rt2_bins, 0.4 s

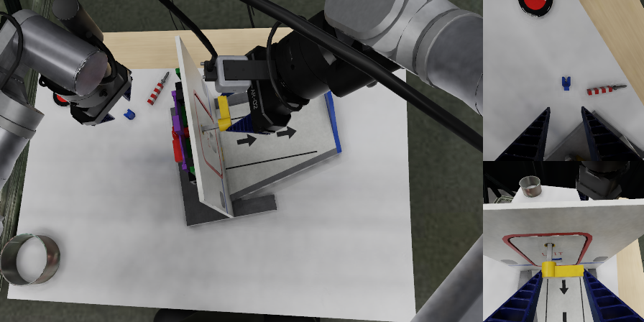R 372 -90 211, -15 74 -65, 98 20 0, 55. L 425 147 90, 10 14 -98, 81 -59 0, 45. Camera 155 -203 856, 21 13 -97, 3 -99 -13

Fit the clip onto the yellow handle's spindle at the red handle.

0 127 133 128 128 128 128 221 128 128 128 128 128 128 144
